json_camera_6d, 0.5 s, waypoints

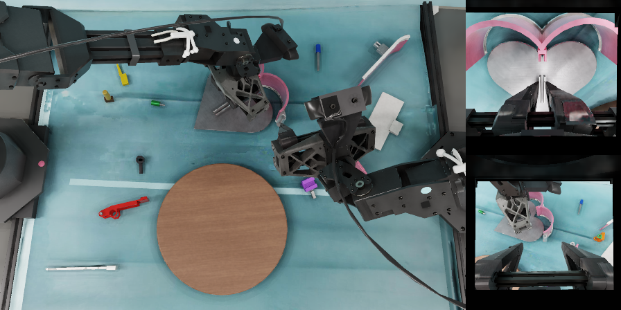R 117 -54 685, -25 -53 81, 96 -26 12, 65. L 0 -115 855, -5 27 96, 60 78 -19, 10. Camera 815, 4 -27 -96
{"right": {"position": [0.117, -0.054, 0.685], "rotation": [-0.148, -0.806, -0.573, 0.957, -0.262, 0.122], "gripper": 0.065}, "left": {"position": [0.000, -0.115, 0.855], "rotation": [0.798, -0.569, 0.200, 0.602, 0.776, -0.192], "gripper": 0.010}}

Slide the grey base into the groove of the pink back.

{"right": {"position": [0.116, -0.054, 0.685], "rotation": [-0.148, -0.806, -0.573, 0.958, -0.262, 0.121], "gripper": 0.065}, "left": {"position": [0.002, -0.120, 0.853], "rotation": [0.793, -0.579, 0.191, 0.609, 0.770, -0.191], "gripper": 0.000}}
